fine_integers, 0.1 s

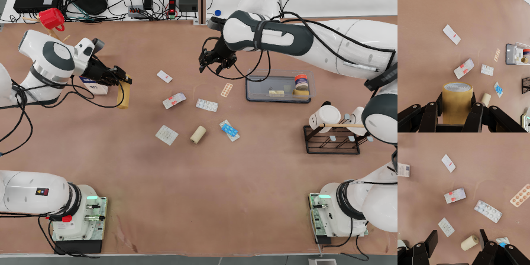R 477 -13 247, -11 43 -90, 18 -88 -44, 71. L 446 325 217, 9 -61 -79, -5 -79 61, 45. Camera -85 18 1038, 36 1 -93, 0 -100 -2
47713,-1264,24694,-26705,-2805,877,7093,44632,32541,21716,24822,-211,1317,4453

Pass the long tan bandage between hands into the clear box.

48457,1826,24617,-26126,-2965,1064,7059,46504,28418,21893,24326,669,1194,375
